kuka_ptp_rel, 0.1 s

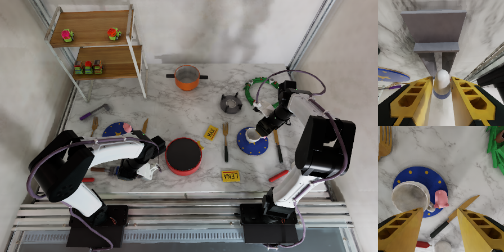R joints -9 100 69 -51 -6 -48, 333 -346 72, 13 9 -99, 62 -78 1, 55. L joints -43 95 46 -64 -23 47, 159 238 38, 2 52 -86, -100 9 3, 27. Camera -109 -6 850, 50 -1 -86, -1 -100 1

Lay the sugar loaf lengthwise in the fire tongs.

R: GRIP(56.4)
L: PTP_REL {A1 0.08, A2 -0.04, A3 0.01, A4 0.00, A5 0.07, A6 0.11}
L: GRIP(20.6)
